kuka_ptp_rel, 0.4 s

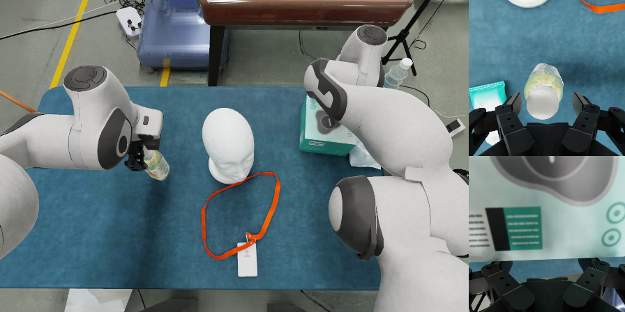R joints 0 53 -6 -72 6 134 134, 787 -307 71, 15 -2 -99, 10 99 0, 85. L joints 2 2 -2 -136 1 138 44, 503 256 174, 1 0 -100, -100 -2 -1, 66. Camera 214 -10 864, 39 2 -92, 5 -100 0

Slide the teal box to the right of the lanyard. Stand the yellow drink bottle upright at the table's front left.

L: PTP_REL {A1 -0.23, A2 0.00, A3 0.17, A4 -0.09, A5 0.54, A6 0.05, A7 -0.28}
L: GRIP(6.2)
